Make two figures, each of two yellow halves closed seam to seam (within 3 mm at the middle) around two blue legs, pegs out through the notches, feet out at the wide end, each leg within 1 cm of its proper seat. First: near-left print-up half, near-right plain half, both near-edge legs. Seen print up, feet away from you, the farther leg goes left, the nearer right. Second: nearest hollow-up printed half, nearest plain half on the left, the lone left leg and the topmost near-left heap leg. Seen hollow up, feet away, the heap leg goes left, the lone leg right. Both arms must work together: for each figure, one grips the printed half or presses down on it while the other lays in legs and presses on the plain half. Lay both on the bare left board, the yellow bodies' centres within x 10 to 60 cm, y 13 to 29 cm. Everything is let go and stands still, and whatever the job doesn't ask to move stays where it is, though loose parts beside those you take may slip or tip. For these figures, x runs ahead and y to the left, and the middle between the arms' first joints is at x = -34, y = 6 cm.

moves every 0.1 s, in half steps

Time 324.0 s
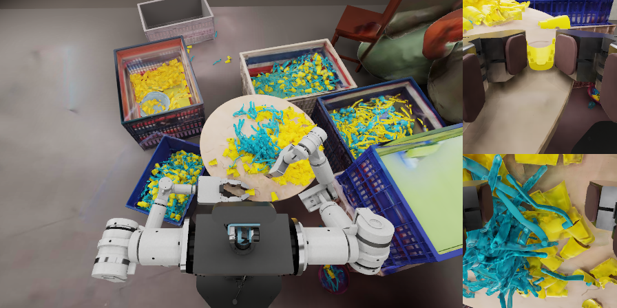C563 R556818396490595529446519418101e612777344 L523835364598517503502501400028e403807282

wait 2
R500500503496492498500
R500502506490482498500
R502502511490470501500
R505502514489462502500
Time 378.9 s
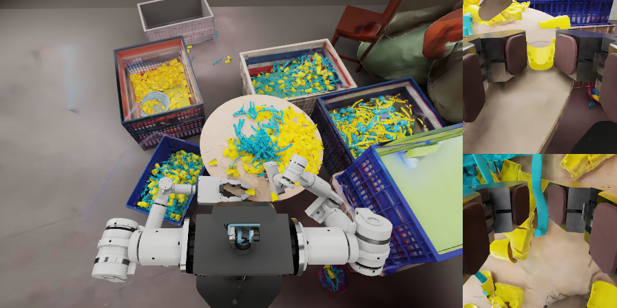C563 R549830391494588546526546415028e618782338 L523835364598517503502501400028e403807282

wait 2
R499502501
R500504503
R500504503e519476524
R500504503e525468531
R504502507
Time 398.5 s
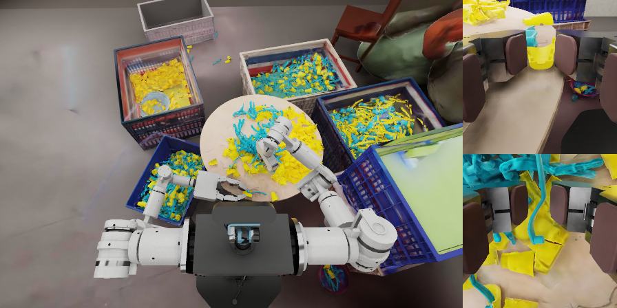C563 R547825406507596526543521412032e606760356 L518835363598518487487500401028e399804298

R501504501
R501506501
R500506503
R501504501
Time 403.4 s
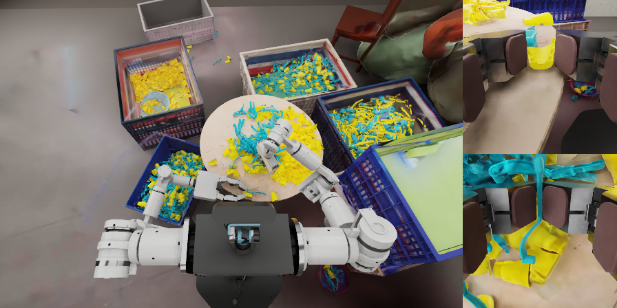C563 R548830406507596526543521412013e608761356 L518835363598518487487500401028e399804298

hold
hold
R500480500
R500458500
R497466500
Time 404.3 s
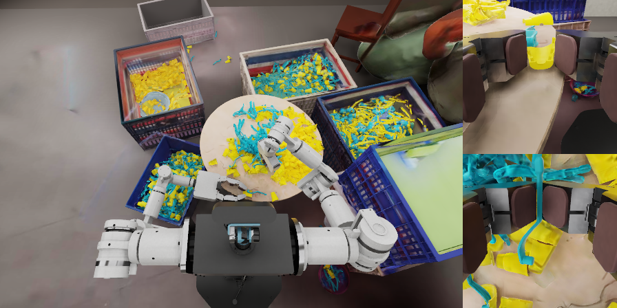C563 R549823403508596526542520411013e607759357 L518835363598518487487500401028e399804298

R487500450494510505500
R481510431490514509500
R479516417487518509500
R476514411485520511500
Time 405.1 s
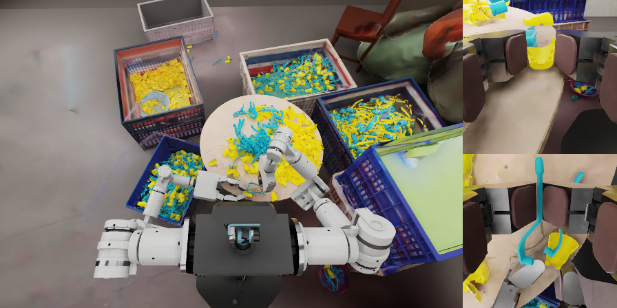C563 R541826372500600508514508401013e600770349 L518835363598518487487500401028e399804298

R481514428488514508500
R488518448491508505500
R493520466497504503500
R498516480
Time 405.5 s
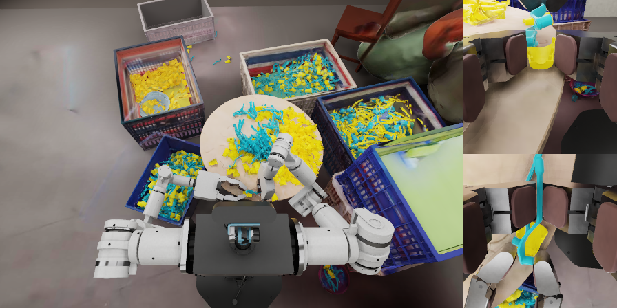C563 R538830360495600503507503400013e598776343 L518835363598518487487500401028e399804298

R501512486
R500506494
hold
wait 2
R506502497
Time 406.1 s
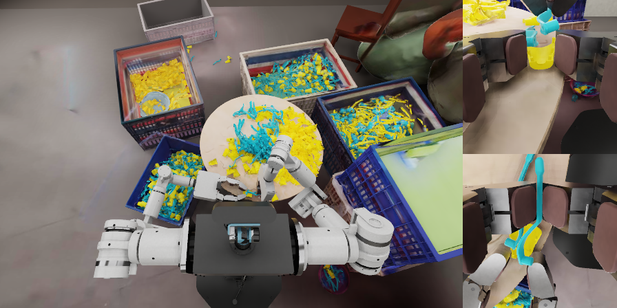C563 R538831358495600503507503400013e598778342 L518835363598518487487500401028e399804298

R512504495
R513506496
R510506496
R504508499
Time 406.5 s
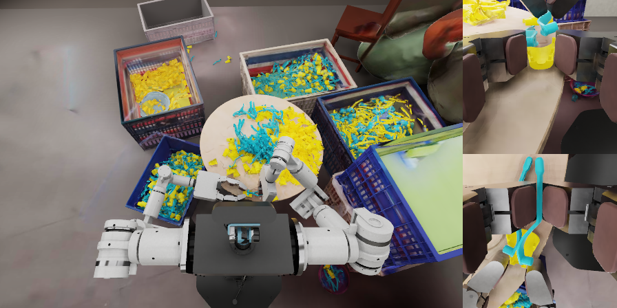C563 R540832358495600503507503400013e600779341 L518835363598518487487500401028e399804298

R500510500
R500508500
R501508499
R500506500
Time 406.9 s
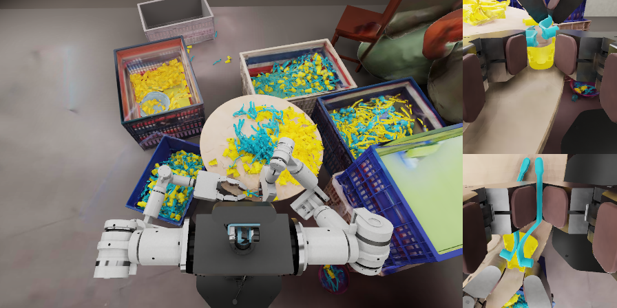C563 R541833358495600503507503400013e601780341 L518835363598518487487500401028e399804298

R501506501
hold
R500500500
R500498497500500500518
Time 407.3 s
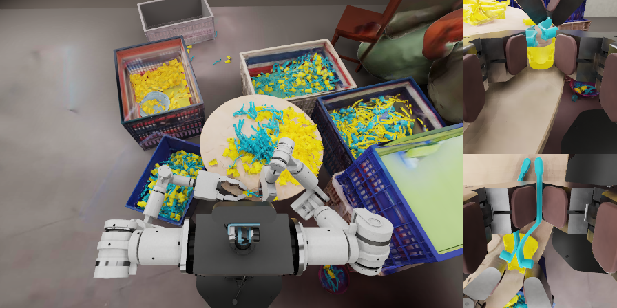C563 R541834358495600503507503400018e601780340 L518835363598518487487500401028e399804298

R500498497500500500518
R500500497500500500506
R500500497
R500492497
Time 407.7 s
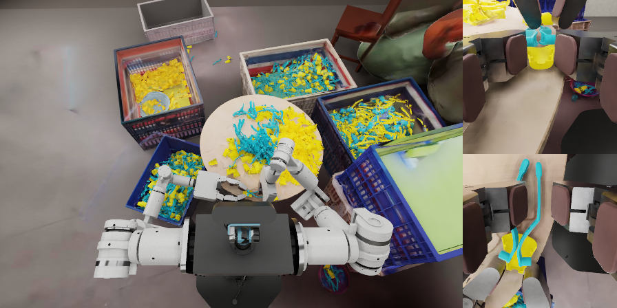C563 R541834357496600503507503400030e601780340 L518835363598518487487500401028e399804298

R500484500
R500478503
R499474501
R498472504500500500514
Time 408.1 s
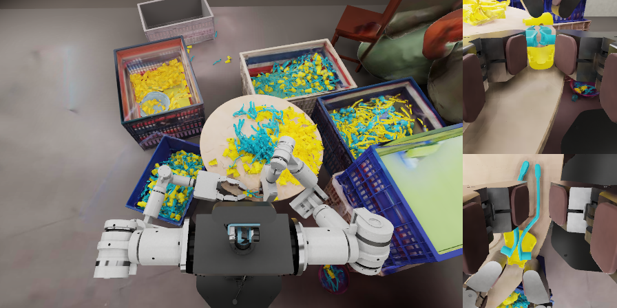C563 R541829357496600503507503400034e599778342 L518835363598518487487500401028e399804298

R500470506500500500517
R498482504500500500505
R497494503
R500500500
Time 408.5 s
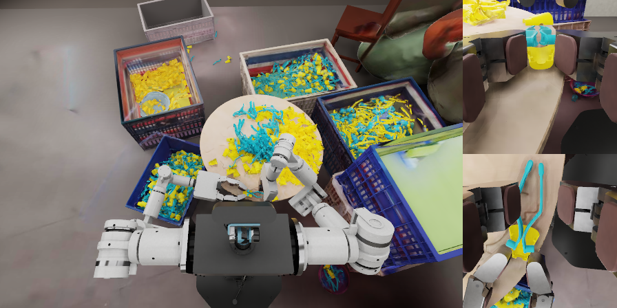C563 R541826358496600503507503400045e598776344 L518835363598518487487500401028e399804298

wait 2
R504500499500488500500
R509500498500476500500
R517500498500462500508
R523500496499450499509
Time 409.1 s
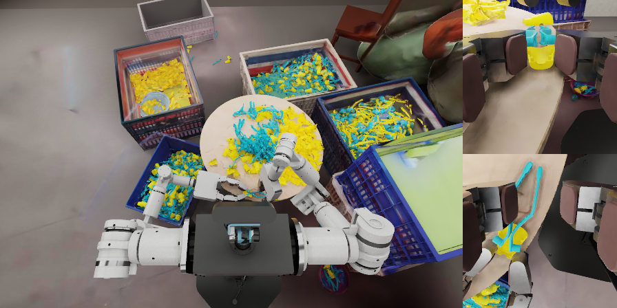C563 R543826357495600501529502404053e602775345 L518835363598518487487500401028e399804298

R529498496500438497500
R533498497500430497500
R536500498500428497508
R536500498500428497508
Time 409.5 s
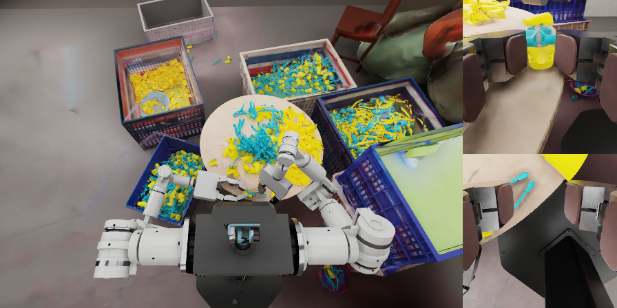C563 R549826355497600498574501433061e610771349 L518835363598518487487500401028e399804298

R534498496500428497500
R534498496499426499500
R534498496499428499508
R536500498500430497508e520494504
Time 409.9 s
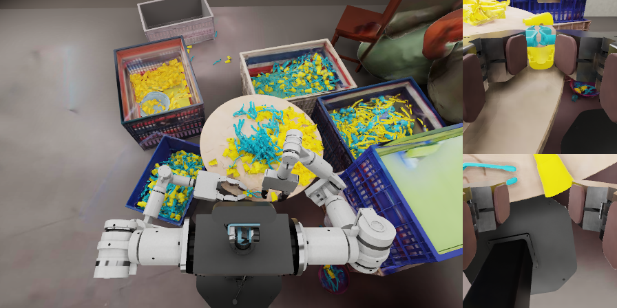C563 R556825354499600496599500483069e618767352 L518835363598518487487500401028e399804298

R530500497500436497500e510500499
R524500494499444499500
R519500497499460499500
R516500499501472499500
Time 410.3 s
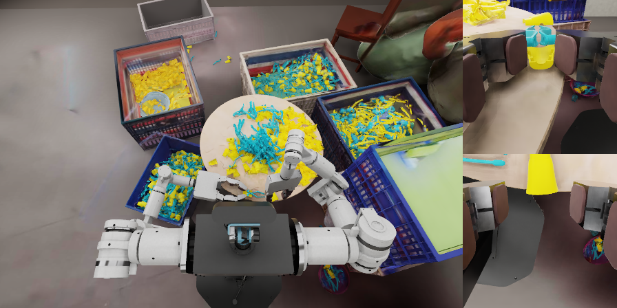C563 R560825353501600496598500518070e620767352 L518835363598518487487500401028e399804298

R507500499501484499500e496506496
Re492510494
hold
hold
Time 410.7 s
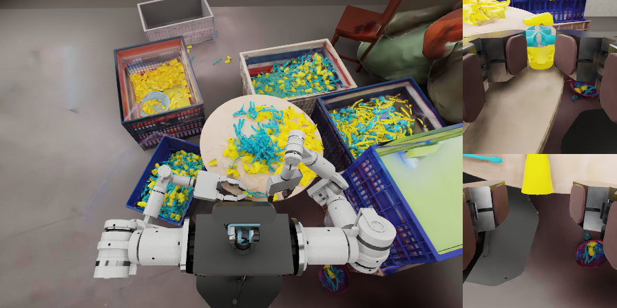C563 R561825354502600497597499525070e620767352 L518835363598518487487500401028e399804298

hold
R502510490497504500479
R502518479496508498479 L499500501
R501522475497508497480 L496500501
R503524476497506497476 L496500501
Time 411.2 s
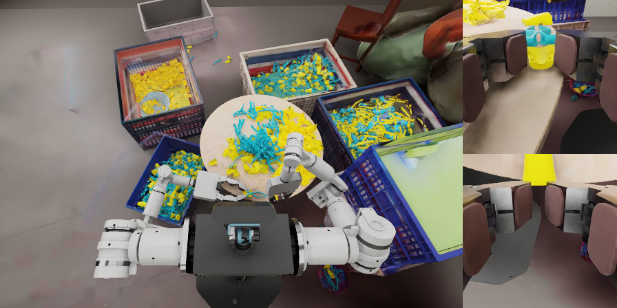C563 R561828351503600495598498520023e620769350 L518835363598518487487500401028e398804298

R502524482e490526480 L496500501
R502524487499502499500e493526480 L494500500
R499522490 L493500501
R500522494 L494500503
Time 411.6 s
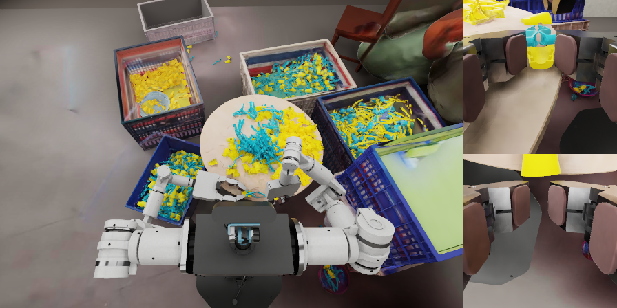C563 R562833348504600494598497518027e619774346 L517835362598518487487500401028e398804298

R501518499 L496500501
R501514501 L496500501
R500508506 L493500501
R500504508501500501500 L493500501
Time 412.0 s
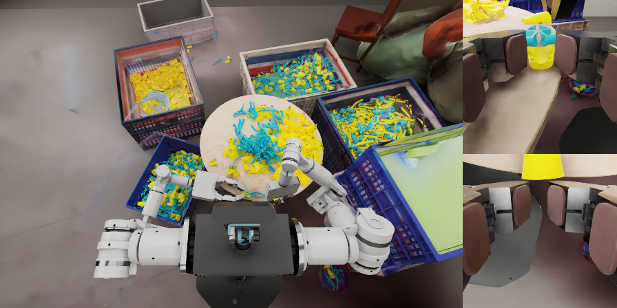C563 R561836348503600494598498519025e620775345 L516835363598518487487500401028e397804298

R499502511 L496502501
R499500511 L496502501
R501500510501500501500 L496500501
R501500510
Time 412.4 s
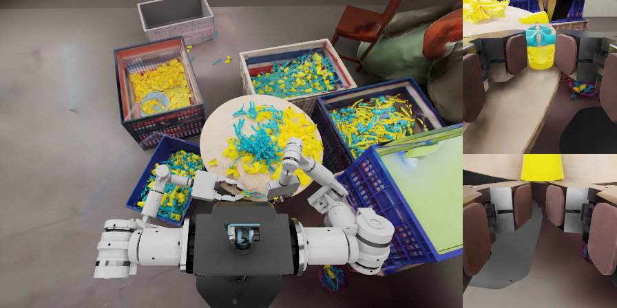C563 R561836350503600495598498519026e622775345 L515835363598518487487500401028e397804298

R499500511503500503500
R499500511
R501498504
R500494497
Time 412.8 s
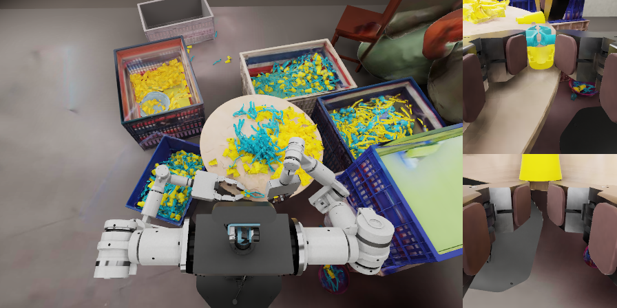C563 R561836351502600496598499519027e623775345 L515835363598518487487500401028e397804298

R502486496500500500520
R501478499500500500518
R497478508504500502519e489500502
R495480518507502505512e494502500
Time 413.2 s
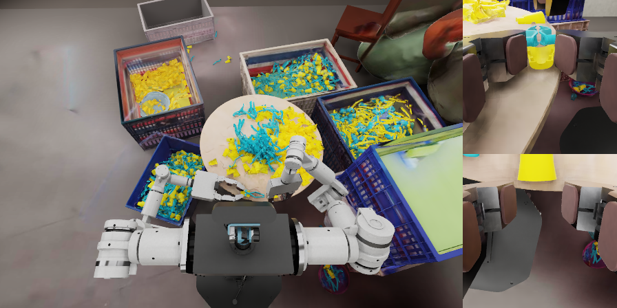C563 R562832352501600498598500518056e622774346 L515835363598518487487500401028e397804298

R495486521506500503500
R496492522
R496496517
R498500510
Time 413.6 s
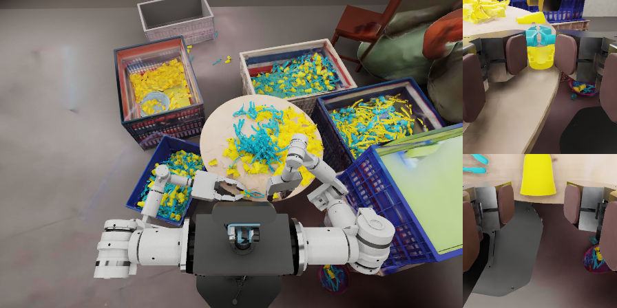C563 R561830356500600500598500519059e621773347 L515835363598518487487500401028e397804298

R498500504
hold
hold
hold
R500510500
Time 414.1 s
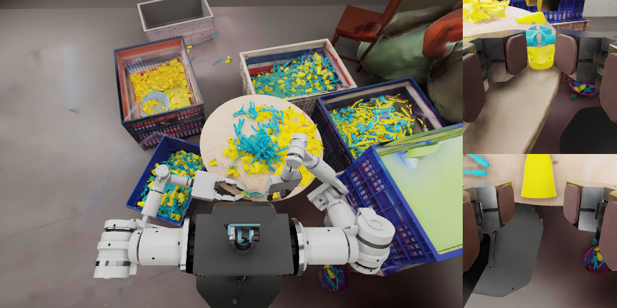C563 R560831357500600500598500519058e621773347 L515835363598518487487500401028e397804298

R500520503
R500522503
R500520500
R501516499
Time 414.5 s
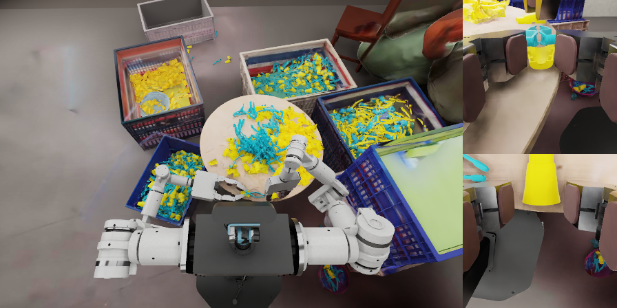C563 R560834357499600500598501519058e622774346 L515835363598518487487500401028e397804298

R501512499
R500508500
R500504500
hold
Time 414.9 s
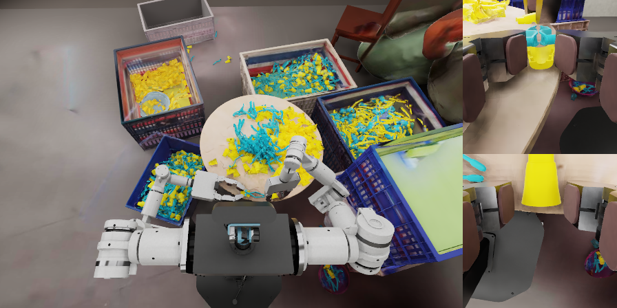C563 R560836357499600500598500519058e623775345 L515835363598518487487500401028e397804298

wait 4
R500502500
hold
hold
hold
R500506500
R500508500
hold
R500502500
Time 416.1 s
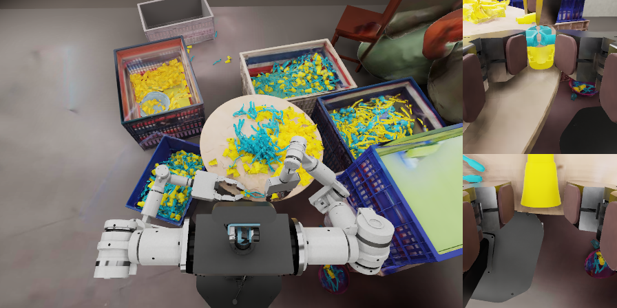C563 R560836357500600500598500519058e623775345 L515835363598518487487500401028e397804298

R500496500
R501504501
R501502499
R500502500
hold
R500502500
R500504500
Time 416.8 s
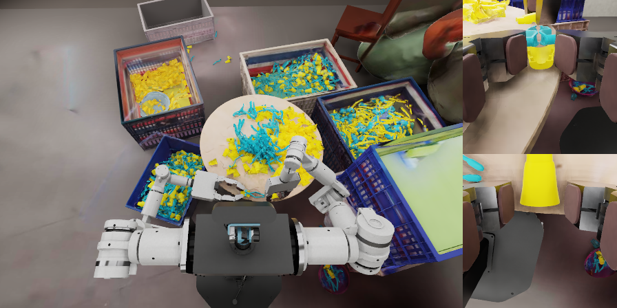C563 R560836357500600500598500519058e623775345 L515835363598518487487500401028e397804298

R500504500
R500500500
hold
hold
R501498499
R501496499
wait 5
R500500500
R497500500
R499500499500500500490
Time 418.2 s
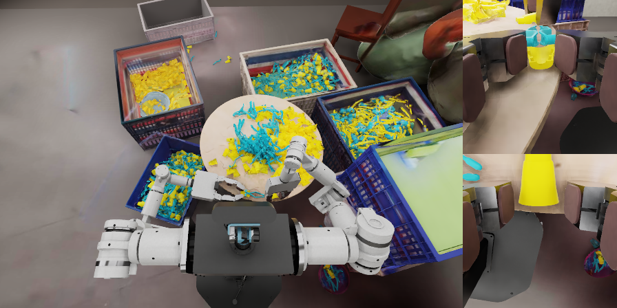C563 R560836357500600500598500519052e623775345 L515835363598518487487500401028e397804298

R500502500500500500490
R500502500500500500493
R500502500500500500492
R500500500500500500493
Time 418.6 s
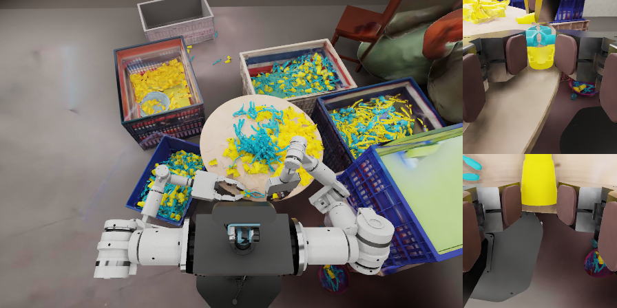C563 R560836357500600500598500519037e623775345 L515835363598518487487500401028e397804298

R500500500500500500493
R499502501500500500505
hold
hold
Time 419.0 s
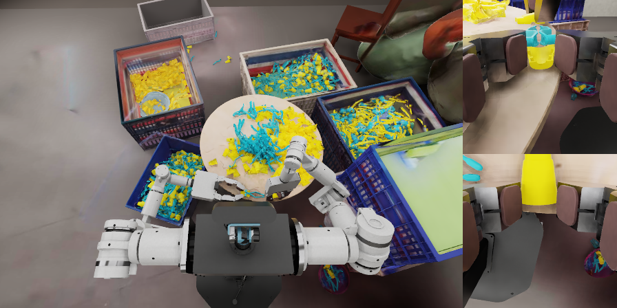C563 R560836357500600500598500519033e623775345 L515835363598518487487500401028e397804298

hold
hold
hold
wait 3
R500498500500500500519
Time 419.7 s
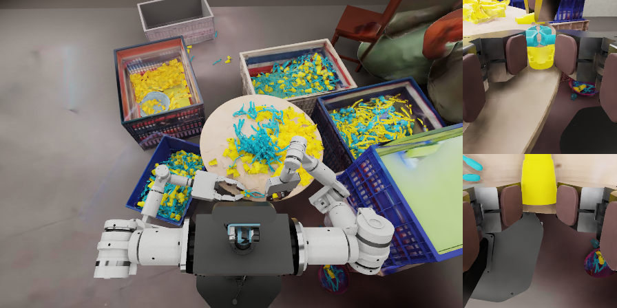C563 R560836357500600500598500519038e623775345 L515835363598518487487500401028e397804298

R500498500500500500519
R500500500500500500505
R500502500
hold
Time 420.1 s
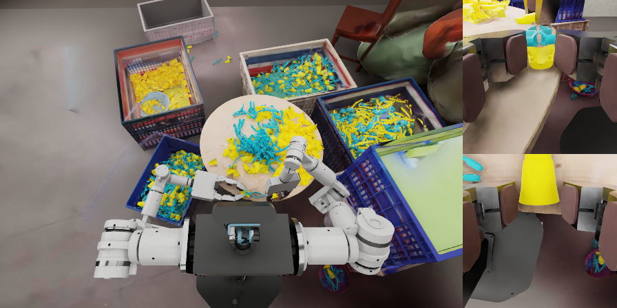C563 R560836357500600500598500519049e623775345 L515835363598518487487500401028e397804298

R500502500
hold
hold
R499502499500500500491
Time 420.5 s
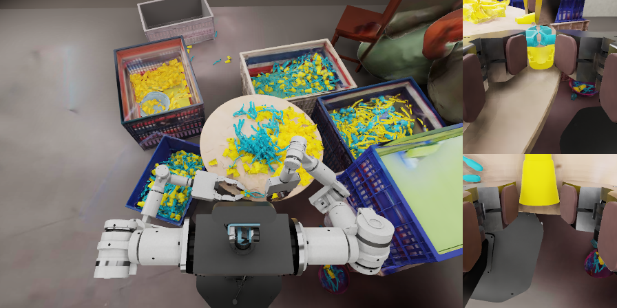C563 R560836357500600500598500519046e623775345 L515835363598518487487500401028e397804298

R501502499500500500491
R501502499500500500494
R500502500500500500494
R500502500500500500505
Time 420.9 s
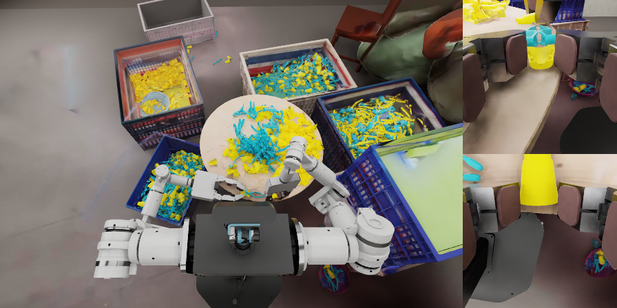C563 R560837357500600500598500519033e623775345 L515835363598518487487500401028e397804298

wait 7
R500496500
R500494500
R499490501
R500486500
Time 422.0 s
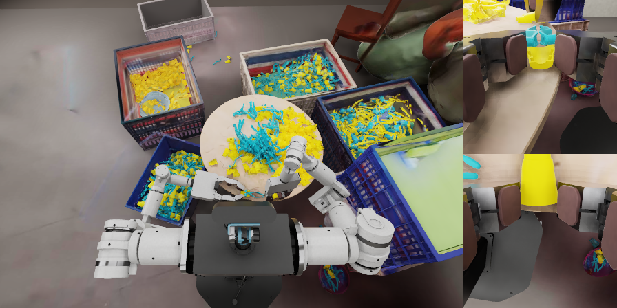C563 R561836357500600500598500519033e623775345 L515835363598518487487500401028e397804298

R499474501
R496466501500498500500
R484464503496486498500
R476464506493476495500
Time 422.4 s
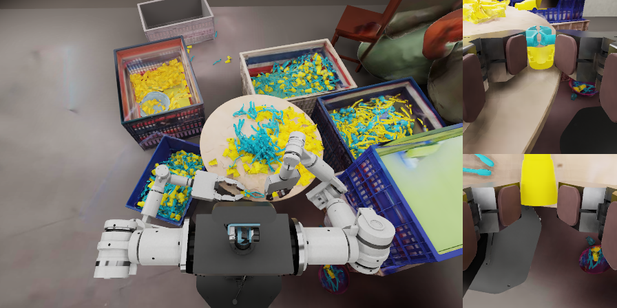C563 R559829357501600498597499525033e618771349 L515835363598518487487500401028e397804298

R460468509493460495500
R444474510493446498500e436466525
R437478511500442503500e443476514
R433482509505440506500
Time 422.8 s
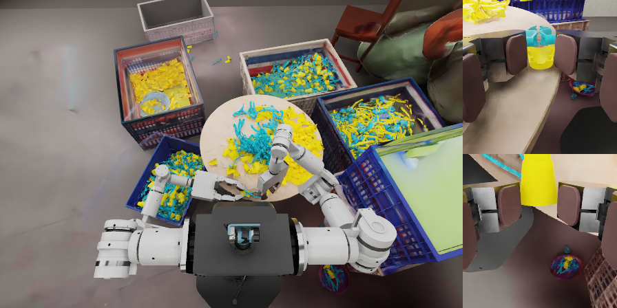C563 R547824359502600496579500561033e608763354 L515835363598518487487500401028e397804298

R430488512507438507500
R427494512505438506500
R424498512503438503500
R423502513500440500500e439474504
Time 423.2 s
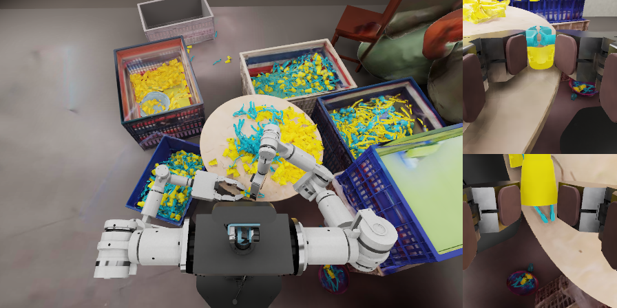C563 R532823361500600499542501591033e600757357 L515835363598518487487500401028e397804298

R430504512500450500500e439480498
R433506506500458500500
R453508505501474499500
R469508504500488500500
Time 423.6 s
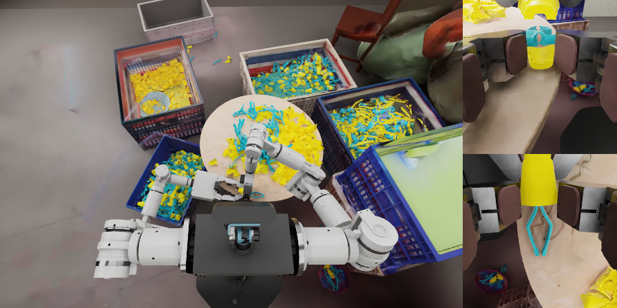C563 R520824363500600499517501599033e590754357 L515835363598518487487500401028e397804298

R480508502
R489506502
R494504503
R497500500e492508494
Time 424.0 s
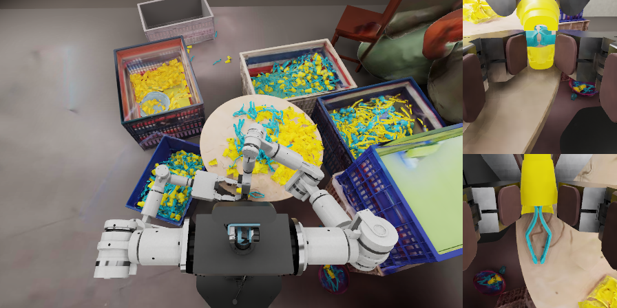C563 R518825364500600499516501599033e589753357 L515835363598518487487500401028e397804298

Re492508494
hold
hold
hold
R507502499500500494500 L500500500500500500515
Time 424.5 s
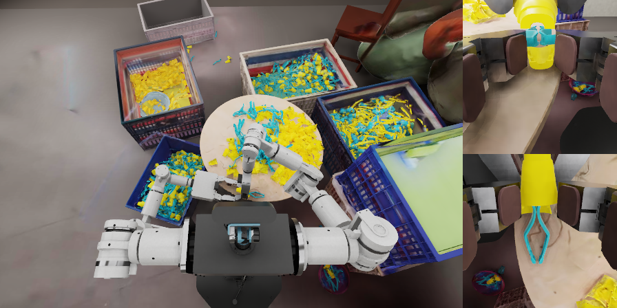C563 R518825363500600499516501599033e588754356 L515834363598518487487500401032e397804298

R513504496500500492500 L500500500500500500515
R514504495500500492500 L497500500500500500514
R516504497500500492500 L496500501500500500510
R514504498499500490500 L493500501
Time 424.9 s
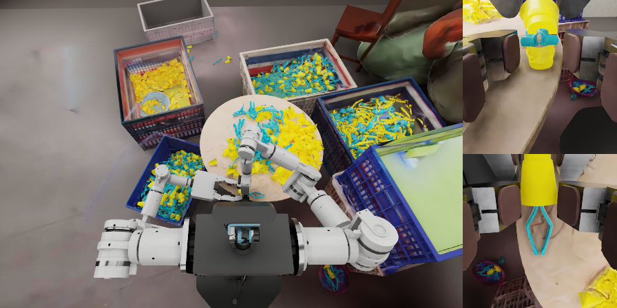C563 R520826362506600499515500599033e585753356 L515834363598517487487500401052e397804298

R513504496499500490500 L491500502
R509508498501500486500 L494500503
R504512499500500482500
R500512500501500489500
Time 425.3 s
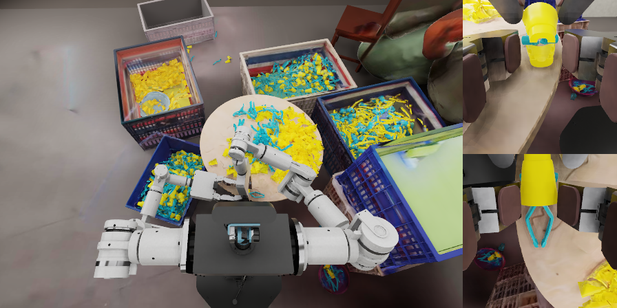C563 R522828362517599499516499599033e579749355 L514834363598517487487500401051e396804298

R499510499
R500510497
R500510500
R500508500
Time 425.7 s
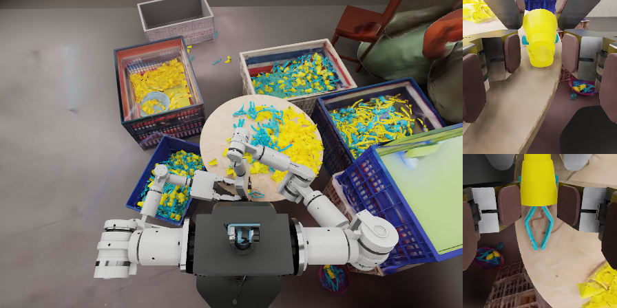C563 R522830362517598499515498599033e578750354 L514834363598517487487500401051e396804298

R500506500
hold
hold
R500500500500500500515
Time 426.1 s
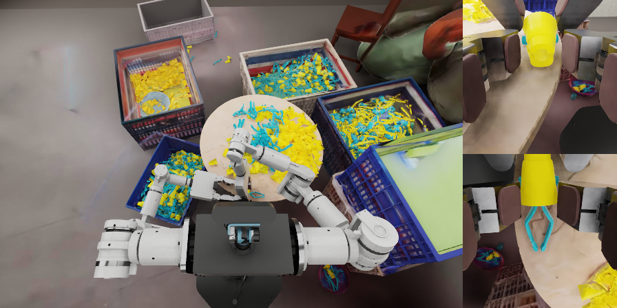C563 R522830362517598499515498599037e578750354 L514834363598517487487500401051e396804298

R500498500500500500515
R500498500500500500514
R500498500500500500509
R500498500
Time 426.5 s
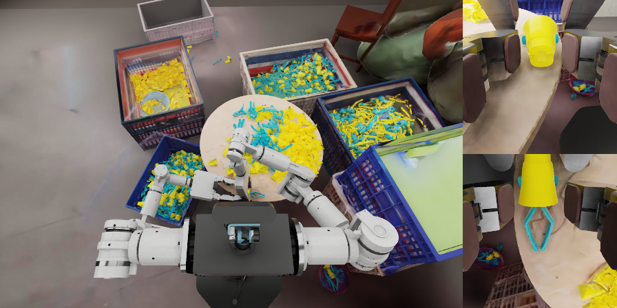C563 R522830362517598499515498599057e578750354 L514834363598517487487500401051e396804298

R500496500
R500488500
R500482500
R500474500
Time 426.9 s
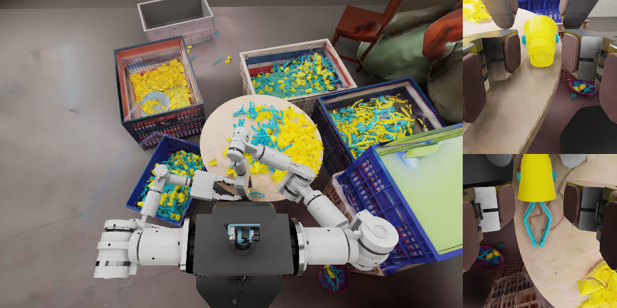C563 R523828362518598499516498599057e578749355 L514834363598517487487500401051e396804298

R500468500
R500470503
R500474503
R500484500
